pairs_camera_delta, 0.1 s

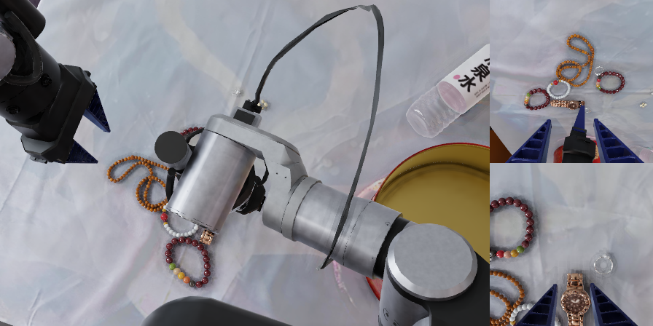R -30 41 1099, 2 5 100, 93 37 -3, 33. L -195 -26 980, 28 38 88, 31 -91 29, 44. Camera 1092, 0 -30 -95

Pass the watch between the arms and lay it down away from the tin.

R: position x=+0 y=+4 z=+6 rotation rx=+0.3 ry=-0.4 rz=+0.2 grip=+1 | L: position x=+0 y=+0 z=+0 grip=+1
